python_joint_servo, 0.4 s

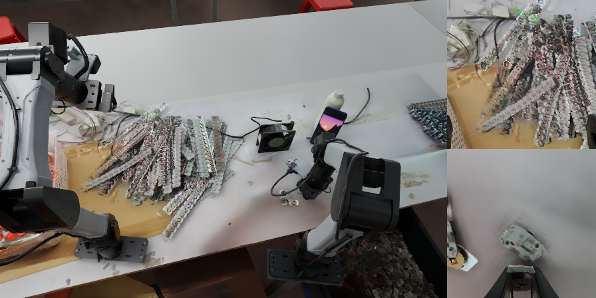R joints -7 90 45 -46 0 -51, 227 -307 20, -2 0 -100, 69 -72 -2, 16. L joints 12 77 99 -83 6 11, 280 321 323, 49 0 -87, 0 -100 0, 98. Camera -192 -39 842, 57 3 -82, 8 -100 3
right.servo_j([-0.124, 1.562, 0.779, -0.811, 0.000, -0.891])
right.gripper.move(0.016)
left.servo_j([0.217, 1.351, 1.735, -1.451, 0.107, 0.189])
left.gripper.move(0.098)

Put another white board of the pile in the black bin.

right.servo_j([-0.175, 1.491, 0.864, -0.954, -0.004, -0.939])
right.gripper.move(0.010)
